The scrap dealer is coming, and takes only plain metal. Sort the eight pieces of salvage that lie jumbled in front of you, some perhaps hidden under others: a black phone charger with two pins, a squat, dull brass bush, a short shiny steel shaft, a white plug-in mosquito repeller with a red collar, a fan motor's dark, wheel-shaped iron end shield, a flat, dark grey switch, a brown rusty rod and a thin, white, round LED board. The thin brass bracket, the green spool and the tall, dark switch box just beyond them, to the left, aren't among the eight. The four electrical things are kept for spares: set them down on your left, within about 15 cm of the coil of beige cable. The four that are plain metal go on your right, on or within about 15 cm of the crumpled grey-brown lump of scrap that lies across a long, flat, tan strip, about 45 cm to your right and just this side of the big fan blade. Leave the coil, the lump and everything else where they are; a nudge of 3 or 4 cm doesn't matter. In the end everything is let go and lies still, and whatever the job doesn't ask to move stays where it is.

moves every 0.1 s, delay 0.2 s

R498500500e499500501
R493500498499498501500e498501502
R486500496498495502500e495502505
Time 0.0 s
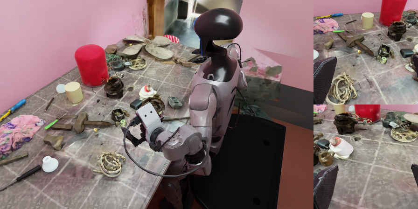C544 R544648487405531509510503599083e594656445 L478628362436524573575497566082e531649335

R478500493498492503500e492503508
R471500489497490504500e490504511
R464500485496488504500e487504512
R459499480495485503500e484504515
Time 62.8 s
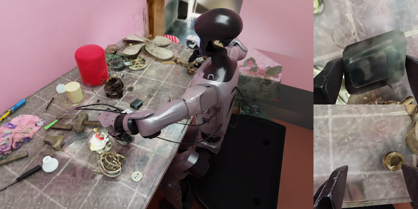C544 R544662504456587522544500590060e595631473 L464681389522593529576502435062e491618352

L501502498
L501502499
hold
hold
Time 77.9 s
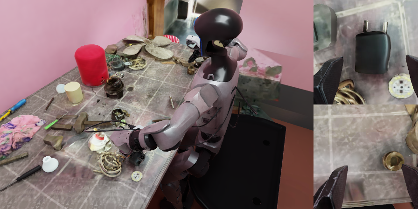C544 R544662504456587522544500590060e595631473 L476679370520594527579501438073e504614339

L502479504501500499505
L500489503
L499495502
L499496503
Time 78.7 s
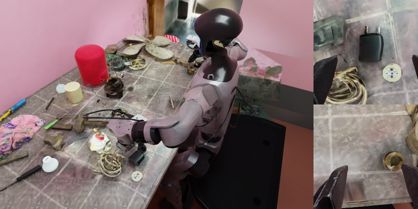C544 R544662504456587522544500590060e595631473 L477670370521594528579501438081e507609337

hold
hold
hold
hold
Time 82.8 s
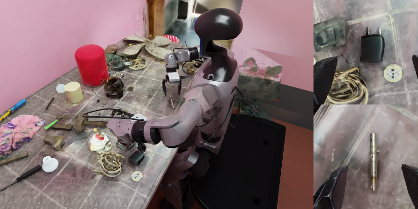C544 R521681450507587452401501487060e562636481 L477669371521594528578501438081e507609337

R499506500500499500471
R499512500500499500471
R498517501500499501483
R499518502e496499500
R501519500e496499500
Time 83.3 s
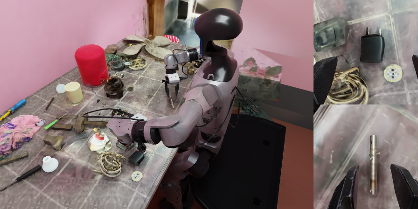C544 R520684450507587452401500486033e561636481 L477669371521594528578501438081e507609337

R503519499
R502514498
R501512499
R502511500
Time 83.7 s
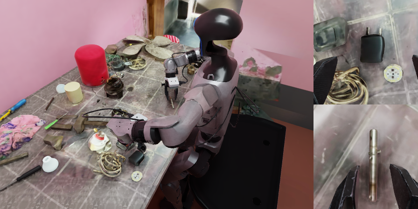C544 R520689449507587452401499485033e560637480 L477669371521594528578501438081e507609337

R502509500500500499467
R502505501500500499467
R501503501500501499481
R501502501500501499491
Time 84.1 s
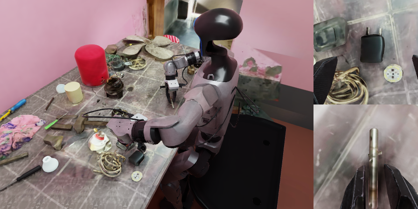C544 R520692449507587452401500485010e560638480 L477669371521594528578501438081e507609337

R501502501500501499490
R501502501500501499490
R501497501
R501493501
R501485501
R500478500e501483508
R498468499e501477509
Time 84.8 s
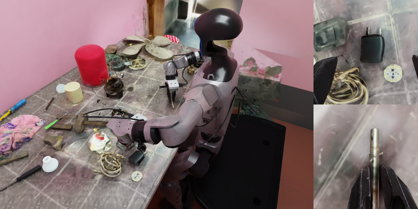C544 R521690449508587452401501486010e560636481 L477669371521594528578501438081e507609337

R501463498
R502467495
R501471497
R499482498
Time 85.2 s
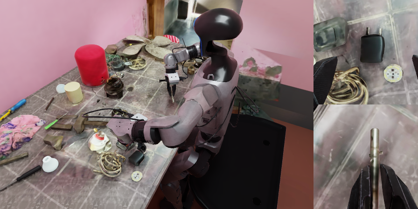C544 R521679450508588452401501486010e560631483 L477669371521594528578501438081e507609337

R499490500
R499496500
R498497501
R498497501
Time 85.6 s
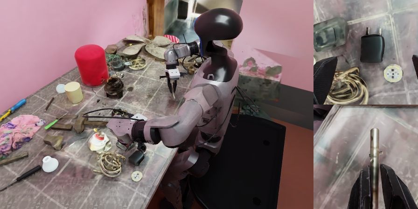C544 R521675449508587452401501485010e561628484 L477669371521594528578501438081e507609337

R498497501e500494501
R499498501
hold
R501501499
hold
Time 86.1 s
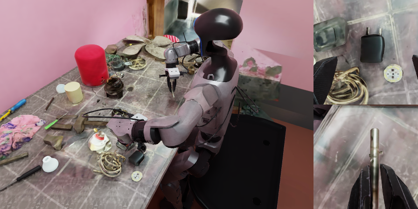C544 R520675449507587452401500486010e560627484 L477669371521594528578501438081e507609337

hold
R497500501500502501490e500500500
R488499506500509503490e501501500
R474497514499520506490e502503500
R460493525498531509490e503505499
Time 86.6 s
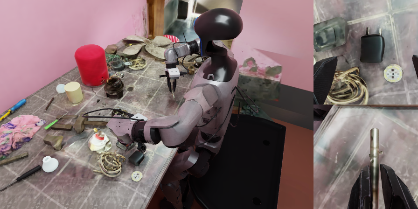C544 R520675449506587451401500488010e561627484 L477669371521594528578501438081e507609337

R451490538498540512490e504507499
R448487554498549513490e506508498
R451485571497556513490e507509498
R462485587496562513490e508509498
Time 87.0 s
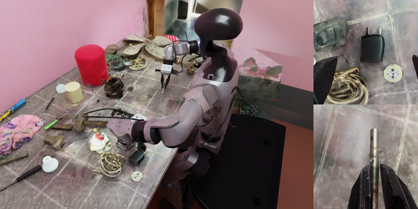C544 R505674460475585454405489531010e563629483 L477669371521594528578501438081e507609337

R479487600496565511490e510509497
R500492606496567507490e510509497
R521498605494566504490e510509497
R542506597493564500490e511508497
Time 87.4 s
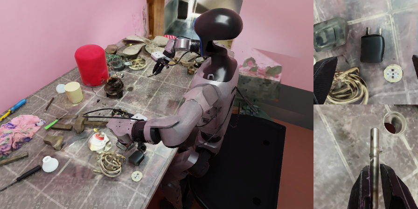C544 R496672490441579484454483587010e566633482 L477669371521594528578501438081e507609337

R558513584492560497490e512507497
R566518566490554495490e511506497
R567520548490547494490e510505497
R561519532490538494490e509504497
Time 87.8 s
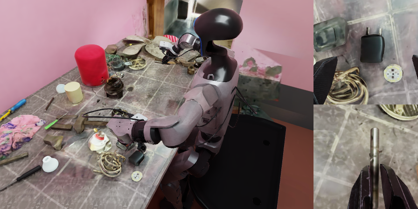C544 R509676517443580516516491598010e569636481 L477669371521594528578501438081e507609337

R549515519492528494490e507503498
R532509511495518496490e504502499
R517503505498509498490e503501499
R507500502500503499490
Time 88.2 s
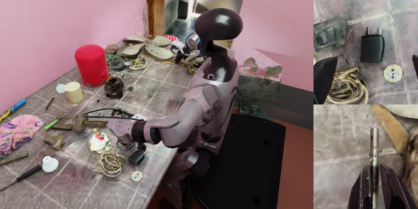C544 R529683528460587528558500582010e572638480 L477669371521594528578501438081e507609337

R503498502
R501498502
R501498502
R501498502
